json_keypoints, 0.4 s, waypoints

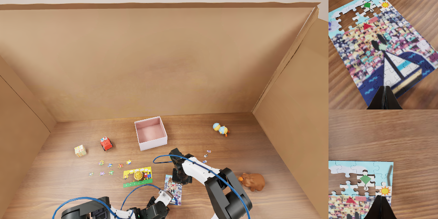R 244 -131 33, 3 1 -100, -18 -98 -2, 1. L 151 -41 15, 51 -51 -69, -71 -70 -1, 2. Camera -47 -32 909, 70 -3 -72, -6 -100 -1
{"right": {"points": [240.8, -132.6, 153.4, 245.8, -120.4, 33.6, 242.0, -141.6, 33.3]}, "left": {"points": [89.6, 19.9, 98.2, 143.3, -49.3, 15.4, 159.1, -33.6, 15.6]}}

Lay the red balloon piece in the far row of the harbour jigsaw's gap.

{"right": {"points": [289.5, -189.6, 184.1, 285.7, -164.8, 64.0, 299.2, -213.7, 64.2]}, "left": {"points": [89.6, 19.9, 98.2, 143.2, -49.4, 15.4, 159.2, -33.5, 15.6]}}
